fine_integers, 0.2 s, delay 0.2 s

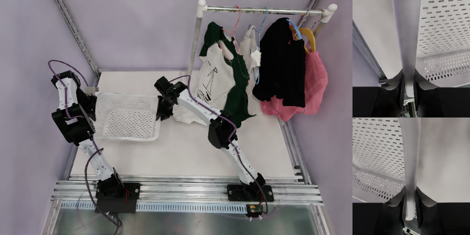R 339 127 111, 13 43 -89, -1 -90 -44, 16. L 327 461 126, 0 -16 -99, -3 -99 16, 14. Camera -173 4 945, 52 4 -85, 2 -100 -3
33871,12681,11084,-26863,489,-1791,1550,32726,46107,12564,29756,-377,47,1447

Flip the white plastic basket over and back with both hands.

36460,12464,11144,-26364,484,-2556,0,35055,45791,10413,29423,293,781,0
